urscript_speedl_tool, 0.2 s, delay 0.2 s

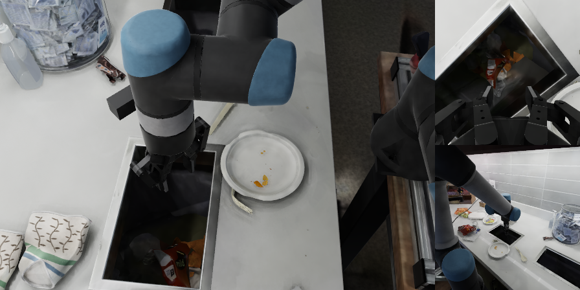R -69 593 348, 0 100 0, 74 0 67, 46. Camera 652, 0 83 56, 100 0 0

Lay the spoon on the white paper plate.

speedl(in_tool([0.127, 0.162, 0.008, -0.01, 0.00, 1.17]), a=5)
rq_move(118)
